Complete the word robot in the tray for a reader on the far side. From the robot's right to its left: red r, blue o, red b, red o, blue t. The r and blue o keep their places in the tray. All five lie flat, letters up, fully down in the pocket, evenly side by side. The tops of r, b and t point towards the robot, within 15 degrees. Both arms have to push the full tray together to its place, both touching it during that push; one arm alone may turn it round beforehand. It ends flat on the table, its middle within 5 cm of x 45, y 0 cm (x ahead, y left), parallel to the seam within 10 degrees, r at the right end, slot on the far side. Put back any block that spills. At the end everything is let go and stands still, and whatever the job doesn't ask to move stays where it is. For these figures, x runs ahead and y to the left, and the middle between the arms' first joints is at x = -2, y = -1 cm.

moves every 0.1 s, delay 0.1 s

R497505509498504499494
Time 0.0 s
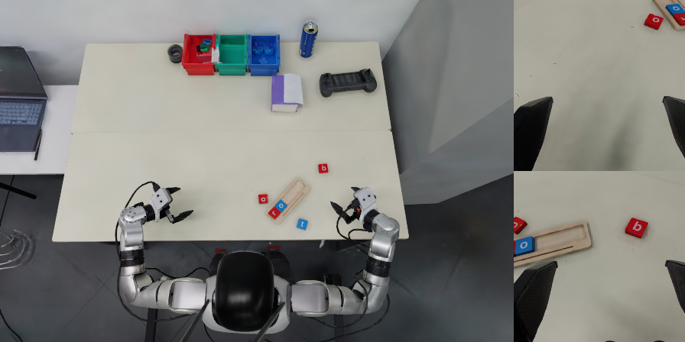C572 R563754307448552567582509557083e571734233 L441760304575550542552494415083e415737236

R495510519496507497494
R490520532493512495485
R488529539490516493488
R486537545487520492482
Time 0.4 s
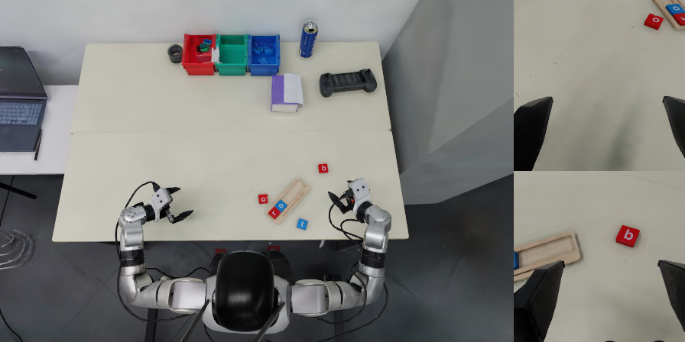C572 R560756316456556571587508548069e569736240 L441760304575550542552494415083e415737236

R487542547485522490487
R490542543485521490493
R493540537486519490500
R497533527489515491500
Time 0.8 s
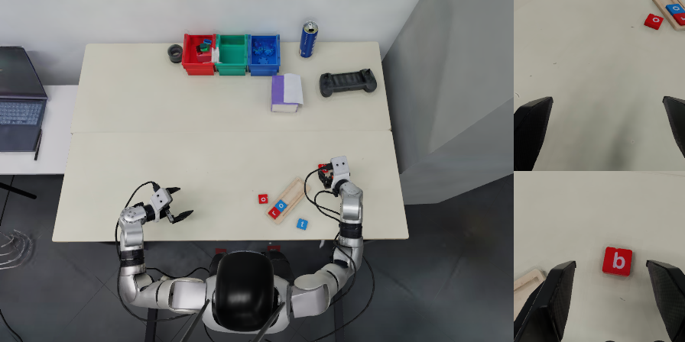C572 R554767334478568570597506524054e559738258 L441760304575550542552494415083e415737236

R498527520491512492500
R501517512494507494500
R499510508497504496500
R500504505499501497500
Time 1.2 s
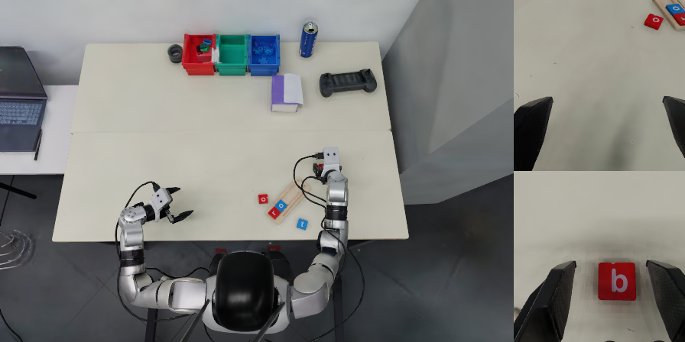C572 R554776341492576564600502510054e551737268 L441760304575550542552494415083e415737236

R496499505
R497495505502499498500
R496495504502498498500
R495494504502498498500
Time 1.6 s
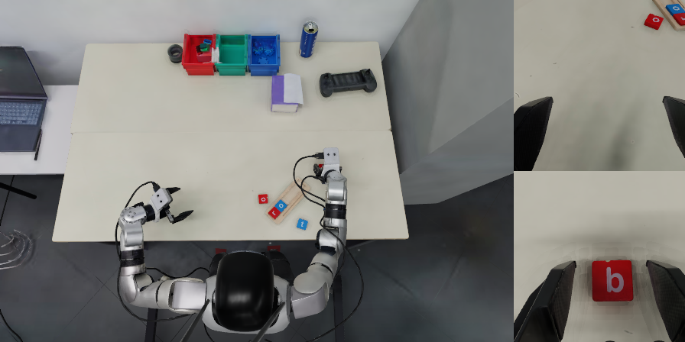C572 R555778341494577563600501508054e550737269 L441760304575550542552494415083e415737236

R495495504
R496496503
R497498502
R499499501
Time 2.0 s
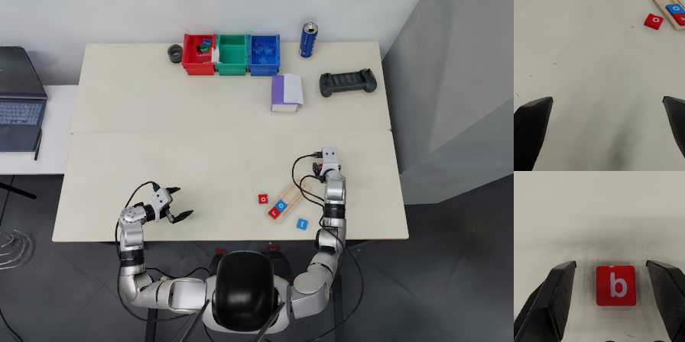C572 R554777342494576564600500509054e550737269 L441760304575550542552494415083e415737236

hold
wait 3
R502499495500500500494
R505499491500501500494
R506499489
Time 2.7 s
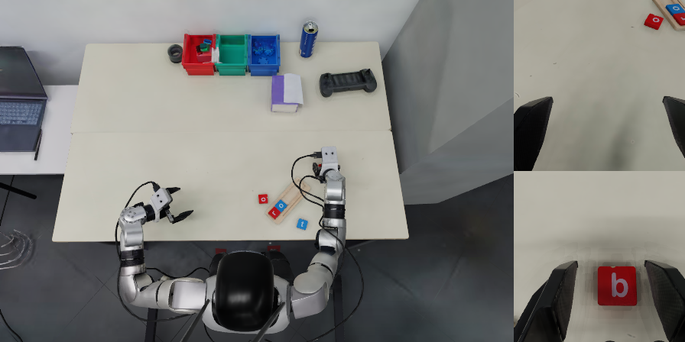C572 R554777341495576564600499510050e550737268 L441760304575550542552494415083e415737236

R506499492
R503502496
R502506497
R502509498
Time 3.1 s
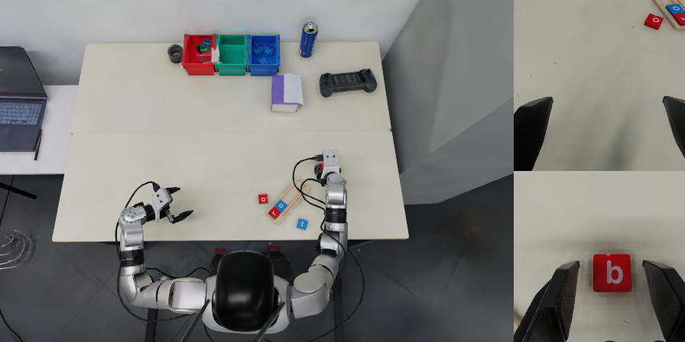C572 R555777339495576565600498509049e551739266 L441760304575550542552494415083e415737236

R502510498
R501509498499501501495
R500509498499500501495
R500507498
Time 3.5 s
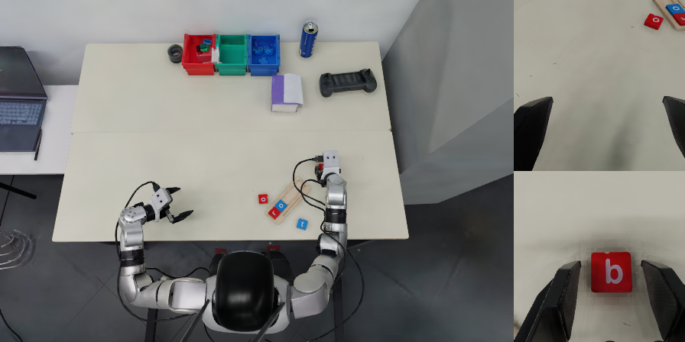C572 R555779339495576565600499509045e551739266 L441760304575550542552494415083e415737236

R501505498
R501504497
R501504497
R501502498
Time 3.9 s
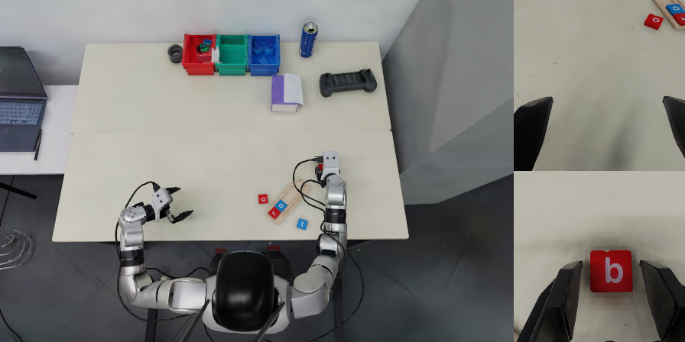C572 R555780339495576565600499509044e551739266 L441760304575550542552494415083e415737236

R500501500
hold
hold
hold
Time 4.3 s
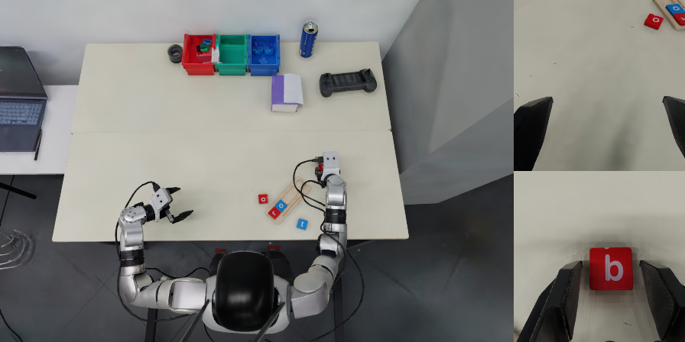C572 R555780339495576564600499509044e551740266 L441760304575550542552494415083e415737236

R500500500500500500481
R500500500500500500481
R500500500500500500491
R500500500500500500495
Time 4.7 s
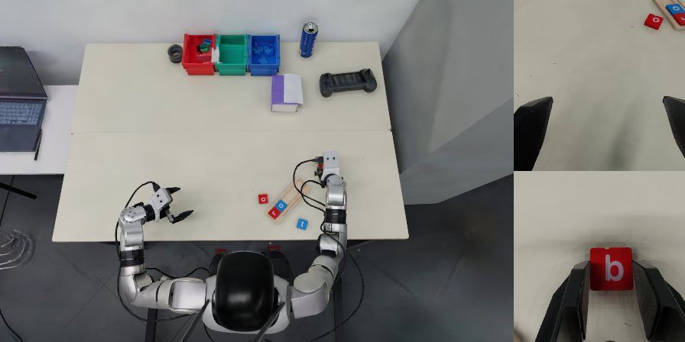C572 R555780339495576564600499509031e551740266 L441760304575550542552494415083e415737236

R500500500500500500495
R500500500500501500495
R500494500500500500505
R500489500
R494483494499495500500
R488479489498490499500
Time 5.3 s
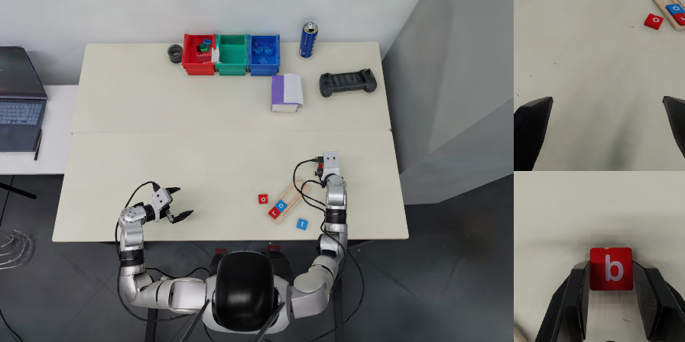C572 R555779338495577564600499509031e552739265 L441760304575550542552494415083e415737236

R475481476496481498500
R465486464494475498500
R455490455494470498500
R449492451493468498500
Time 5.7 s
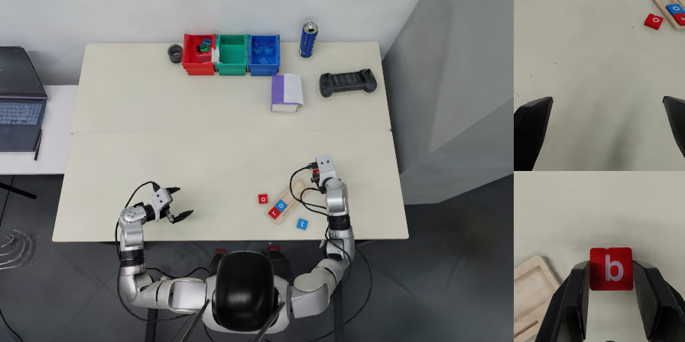C572 R545772328481580556593497536031e557738261 L441760304575550542552494415083e415737236

R452498454493470497500
R458501457494473497500
R469506466495479498500
R477508474496484499500
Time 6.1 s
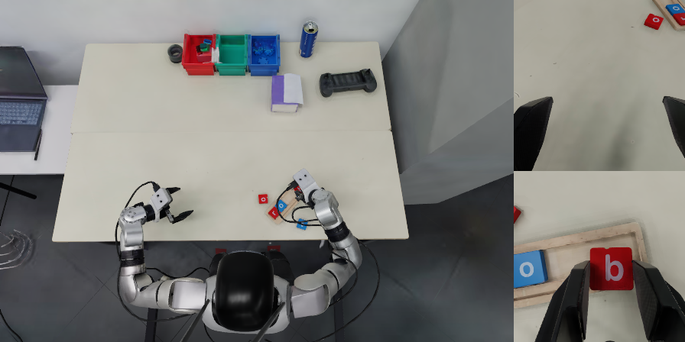C572 R530772315468584543578498563031e560737258 L441760304575550542552494415083e415737236

R488509485497490499500
R494508492498493500500
R499506497499497500500
R501503499
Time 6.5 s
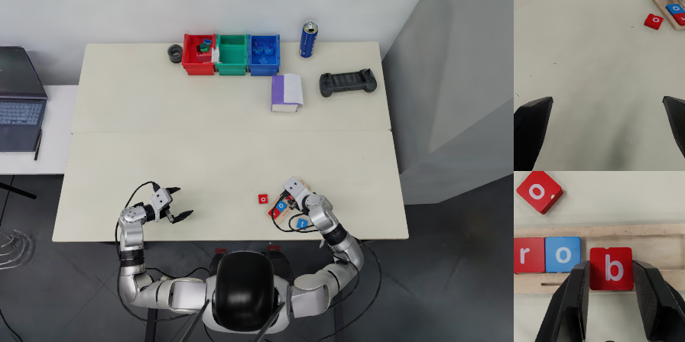C572 R525775309463586535568500574031e561737257 L441760304575550542552494415083e415737236

R502501500e503496500
R502500501e503496500
hold
R501499502
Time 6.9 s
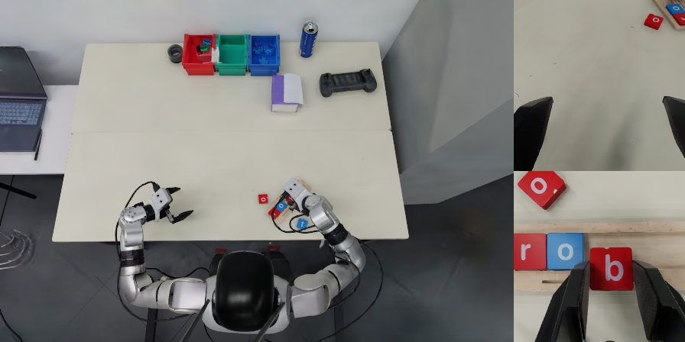C572 R525775308463586534567500574031e562736257 L441760304575550542552494415083e415737236

R502499502
R501499502
hold
hold
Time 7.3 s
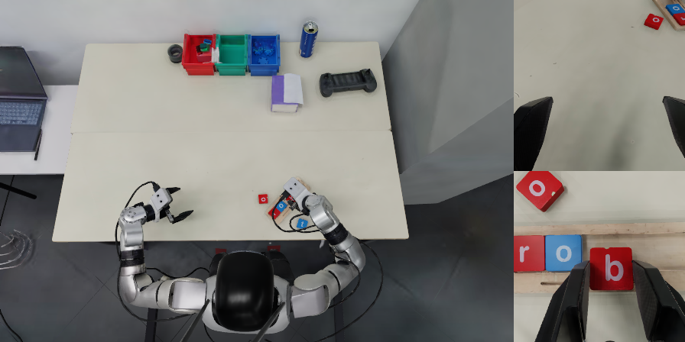C572 R525775309463586535568500573031e562736257 L441760304575550542552494415083e415737236

hold
hold
R497500501
R494502501500498500500
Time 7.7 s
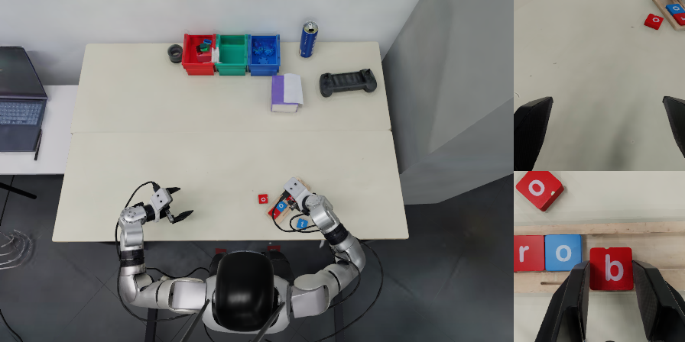C572 R525775309463586535568500573031e562736257 L441760304575550542552494415083e415737236

R493503501
R494505500
R495506500
R497507500
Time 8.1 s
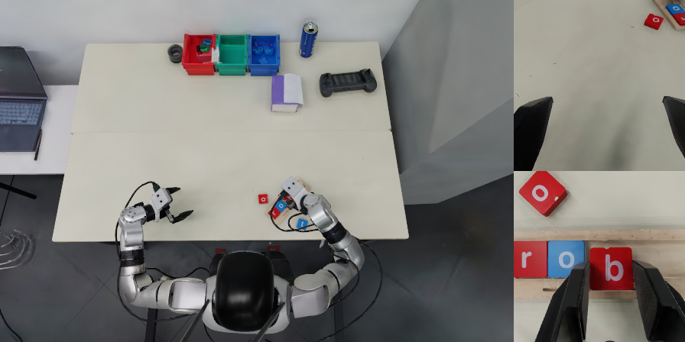C572 R523776309462586534567501574031e561737258 L441760304575550542552494415083e415737236

R498507499
R499508498
R499507498
R498505499
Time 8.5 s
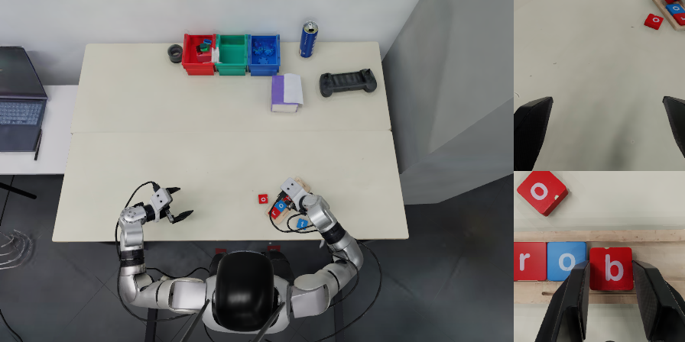C572 R523777309462586534567500574031e561737258 L441760304575550542552494415083e415737236

R497504499
R496503500
R496502500e500497503
R497502500e500496503
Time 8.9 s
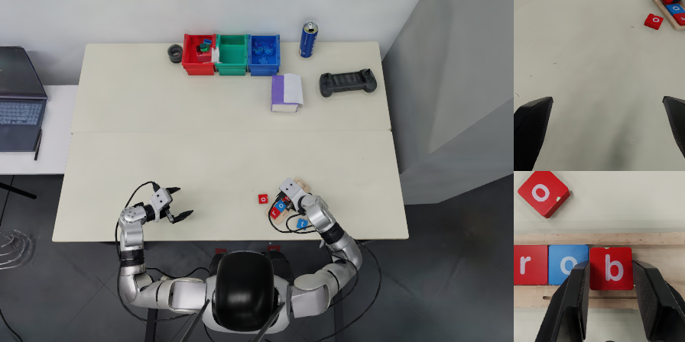C572 R522778310462586535567500574031e560738258 L441760304575550542552494415083e415737236

R495502498
R496501499
R497500500
R497501499
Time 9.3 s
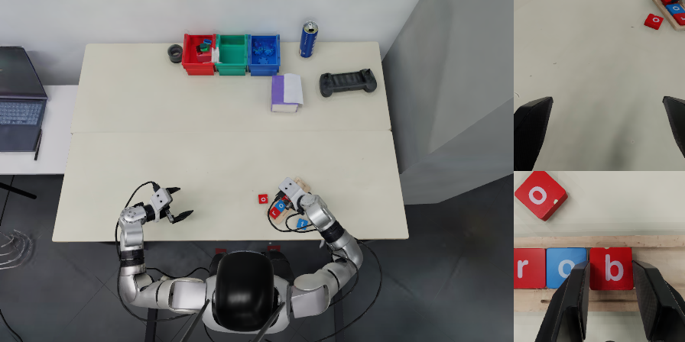C572 R522778310463586535567499574031e560737259 L441760304575550542552494415083e415737236

R498502498
R498501498
R498501498
R498501498
R499501499
hold
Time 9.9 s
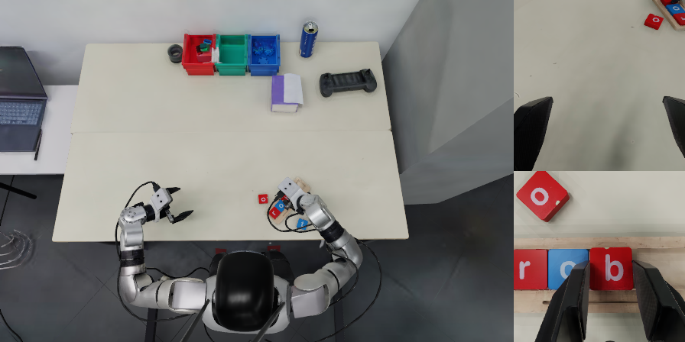C572 R521778310462586534567500574031e560737259 L441760304575550542552494415083e415737236

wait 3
R500500500500500500514
R500500500500500500509
hold
hold
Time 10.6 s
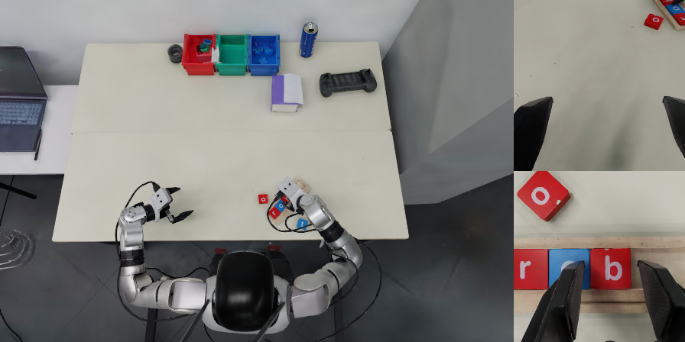C572 R521778310462586534567500574041e560737259 L441760304575550542552494415083e415737236

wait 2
R500495500
R500490500
R497487500500495501500
R496486500501490502500
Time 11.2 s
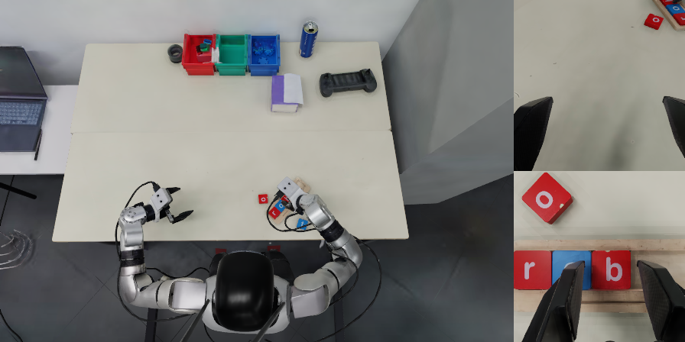C572 R521776310462586534566500575040e560736259 L441760304575550542552494415083e415737236

R486489499501481504507
R478492497501475506507
R473496498502470506510
R471500498503467506507
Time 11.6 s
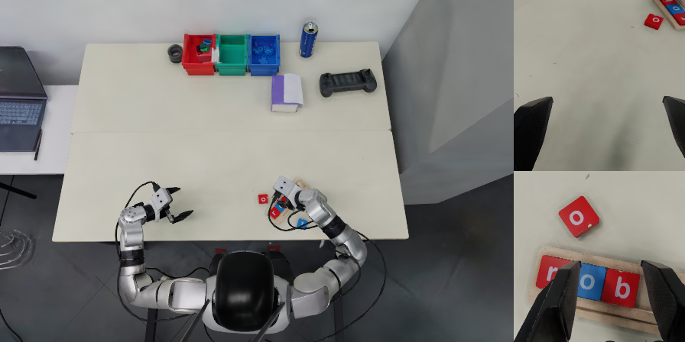C572 R514772310449583524546502589048e561731262 L441760304575550542552494415083e415737236

R473504499503469506500
R476506498502472506500
R483507499502479504500
R489507500502483503500
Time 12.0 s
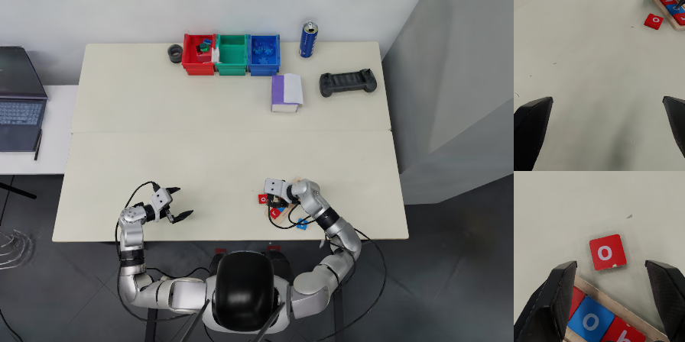C572 R504773309437577505511502599053e558731266 L441760304575550542552494415083e415737236

R495506501502489501500
R498504502502493501500
R500502502501496500500
hold
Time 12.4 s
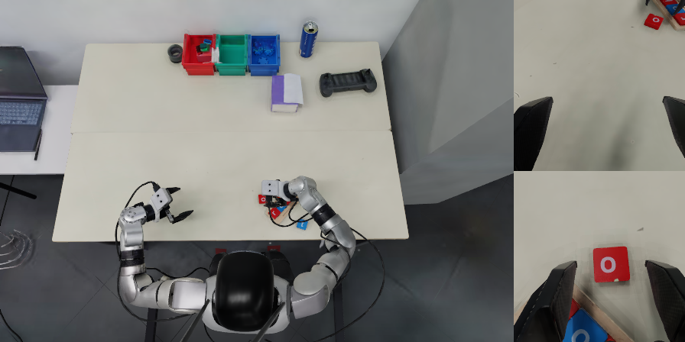C572 R502775309435576498498501600053e555732268 L441760304575550542552494415083e415737236

hold
hold
R500498501
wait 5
R497503500500498500495
R495506500500496500495
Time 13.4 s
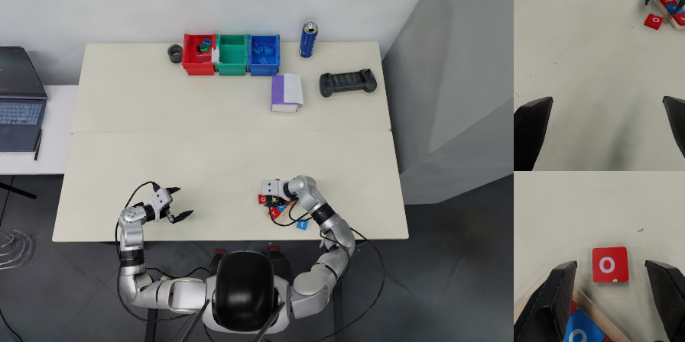C572 R502775309435576497496501600052e554732269 L441760304575550542552494415083e415737236

R496507500500497500500
R499508499
R500509499
R500511499
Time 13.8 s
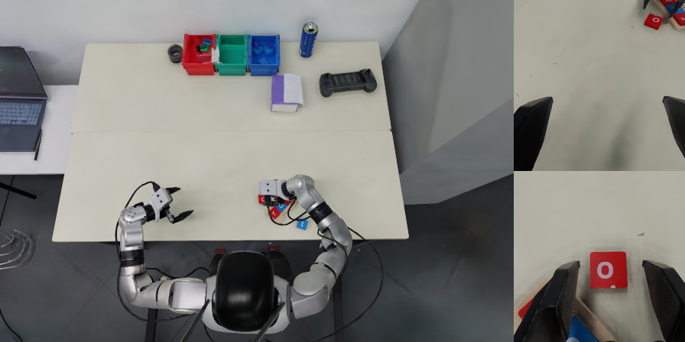C572 R501776309435576496493500600048e553732270 L441760304575550542552494415083e415737236

R501511498
R501509498500500500495
R500508498500500500495
R499506498
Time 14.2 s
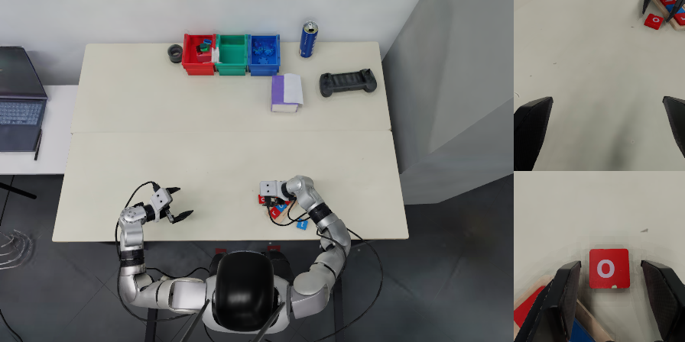C572 R501779309435576495493500600045e552733269 L441760304575550542552494415083e415737236

R500505498
R500504498
R500504498
R500503498
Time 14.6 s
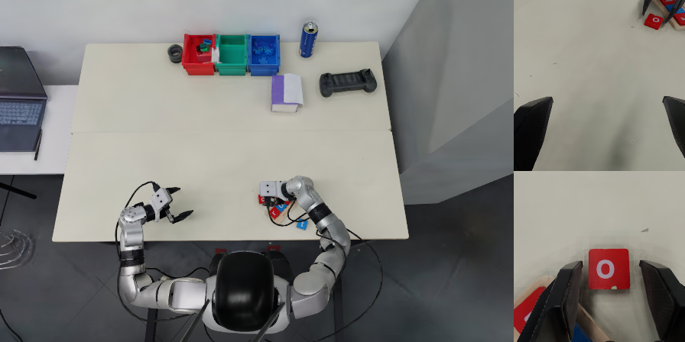C572 R501779309435576496493500600044e552734269 L441760304575550542552494415083e415737236

R500503498
R500502498
hold
hold
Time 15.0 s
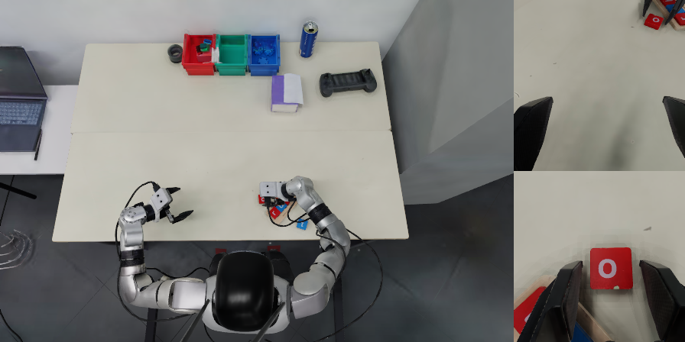C572 R501780309435576495493500600044e552734269 L441760304575550542552494415083e415737236

hold
hold
R500500500500500500482
R500500500500500500482
R500501500500500500490
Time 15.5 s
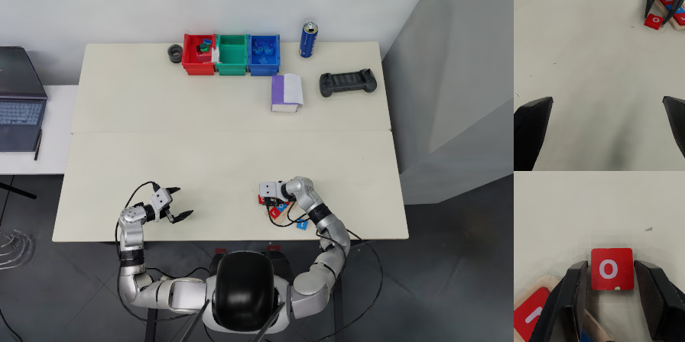C572 R501780309435576495493500600033e552734269 L441760304575550542552494415083e415737236

R500501500500500500495
R500500500500500500495
R500500500499500500495
R501495500499500500505
R501489501
R505484502500506499500
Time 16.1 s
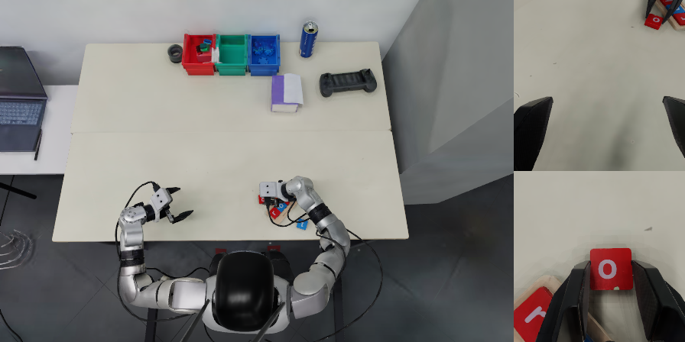C572 R501780309435576495493500600031e552734269 L441760304575550542552494415083e415737236

R508480504500512498500
R519480507499521497500
R528483509498526496500
R539488511498532495500
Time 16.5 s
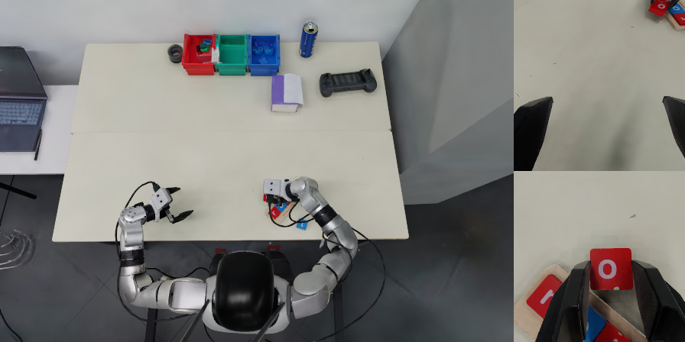C572 R506774310439579505510501600031e557731267 L441760304575550542552494415083e415737236

R543490513498534494500
R541495512498533494500
R538498511498530495500
R530503508498524496500
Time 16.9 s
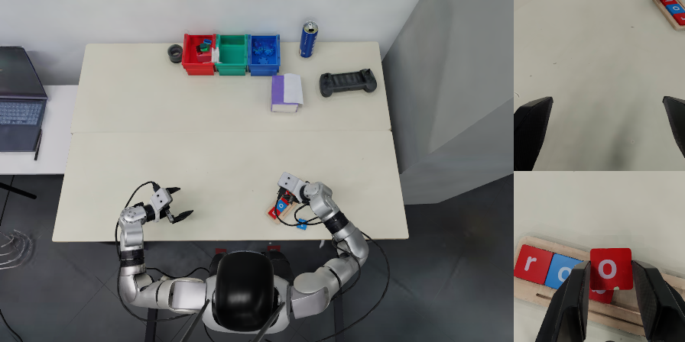C572 R521773314451584525547502588031e562729262 L441760304575550542552494415083e415737236

R524505507499519496500
R513506505500512498500
R506505503500508499500
R502502502500504500500
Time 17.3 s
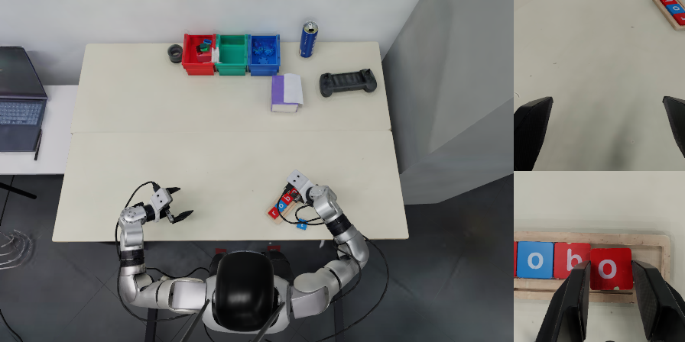C572 R528775315461586533565500576031e563731261 L441760304575550542552494415083e415737236

R502500501
hold
hold
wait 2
R501502500
